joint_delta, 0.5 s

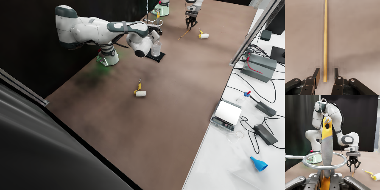R joints -89 62 91 -154 42 136 -129, 343 -243 294, -18 98 -1, 98 18 0, 17. L joints -49 19 24 -139 -51 153 116, 438 316 25, -3 -25 -97, -99 11 1, 32. Camera 844 -1138 868, -35 42 -84, 83 56 -6

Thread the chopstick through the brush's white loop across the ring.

R501500500501500500501483 L509528489517485506515501
